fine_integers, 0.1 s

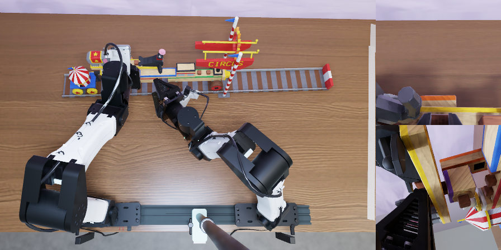R 382 101 149, 79 61 -8, -22 16 -96, 70. L 455 196 176, 89 4 -46, 2 -100 -4, 13. Camera 40 21 912, 28 -2 -96, 0 -100 2
38178,10054,14874,-13882,9299,-4979,6973,45534,19650,17563,-26508,29,-16035,1318

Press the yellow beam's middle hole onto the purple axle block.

38166,10034,14886,-13884,9294,-4985,6966,44984,19842,15900,-26832,120,-15327,0
